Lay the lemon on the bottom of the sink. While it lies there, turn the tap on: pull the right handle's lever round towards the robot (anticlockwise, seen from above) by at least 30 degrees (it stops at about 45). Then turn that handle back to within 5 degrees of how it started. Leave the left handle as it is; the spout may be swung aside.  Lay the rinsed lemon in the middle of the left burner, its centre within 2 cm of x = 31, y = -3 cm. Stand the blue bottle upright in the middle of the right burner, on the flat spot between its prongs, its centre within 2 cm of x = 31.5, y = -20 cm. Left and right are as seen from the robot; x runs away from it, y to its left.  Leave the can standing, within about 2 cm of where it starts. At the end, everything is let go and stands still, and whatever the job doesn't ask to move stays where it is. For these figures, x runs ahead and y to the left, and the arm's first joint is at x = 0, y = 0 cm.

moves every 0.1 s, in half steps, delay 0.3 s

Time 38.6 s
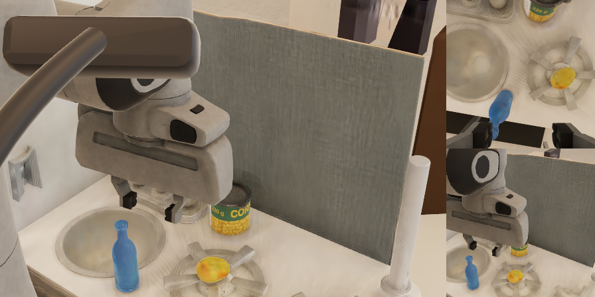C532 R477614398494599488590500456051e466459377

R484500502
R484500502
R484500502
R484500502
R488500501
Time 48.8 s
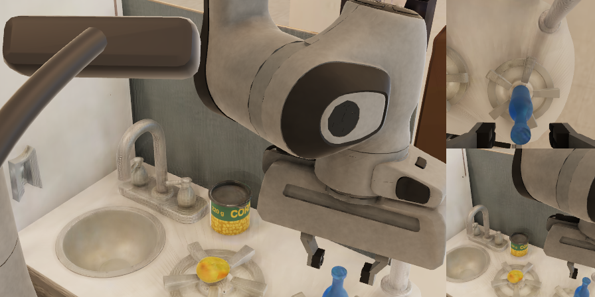C532 R533616373494599488590500456046e491464363

R498512496
R500506500
hold
hold
hold
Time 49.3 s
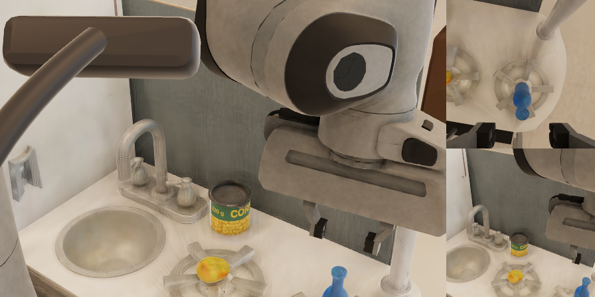C532 R533606374494599487590500456046e483458358

hold
hold
hold
hold
hold
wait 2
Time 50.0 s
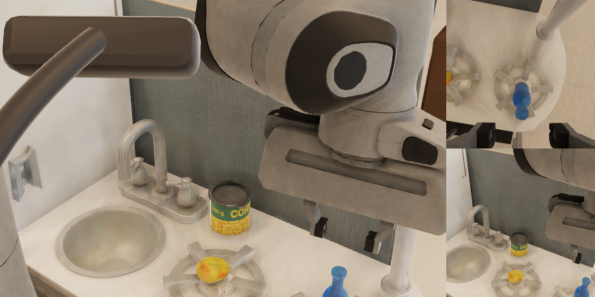C532 R533605374494599487590500456046e482458358

hold
hold
hold
hold
hold
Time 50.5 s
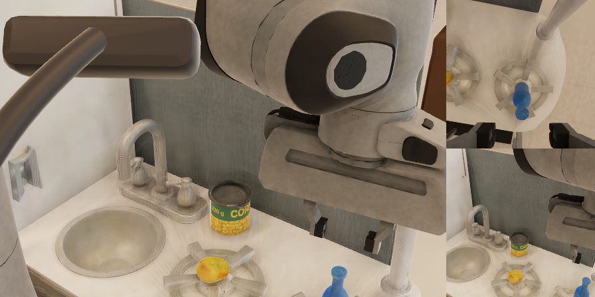C532 R533605374494599487590500456046e482458358

done
